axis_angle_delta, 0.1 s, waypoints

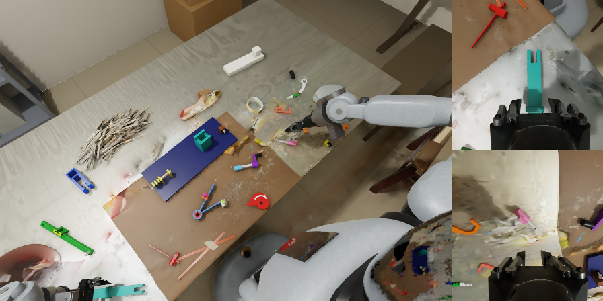R 423 -383 90, 41 14 -90, 1 99 15, 28. L 283 501 49, -14 -24 -96, -89 46 1, 50. Camera 138 129 960, 36 -24 -90, -55 -83 0

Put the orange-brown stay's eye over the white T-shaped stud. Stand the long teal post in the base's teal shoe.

right position: -0.4 -1.5 -0.3; rotation: -0.21 0.01 0.98 1.2; gripper: 2.8
left position: -0.1 0.1 0.0; rotation: 0.20 0.98 0.06 0.2; gripper: 5.0
